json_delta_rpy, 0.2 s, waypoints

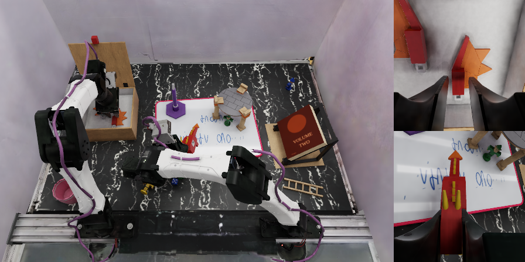R 237 56 141, 88 -27 -39, -9 -90 42, 20. L 411 332 80, 35 0 -94, 6 -100 2, 28. Camera -168 12 930, 51 -1 -86, 0 -100 1

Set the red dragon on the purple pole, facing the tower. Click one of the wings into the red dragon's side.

{"right": {"position": {"x": 0.9, "y": 0.1, "z": 4.0}, "rotation": {"roll": 0.7, "pitch": -0.7, "yaw": 0.1}, "grip": 0.00}, "left": {"position": {"x": -8.4, "y": -0.9, "z": -7.3}, "rotation": {"roll": 0.5, "pitch": 11.1, "yaw": 0.0}, "grip": 0.32}}
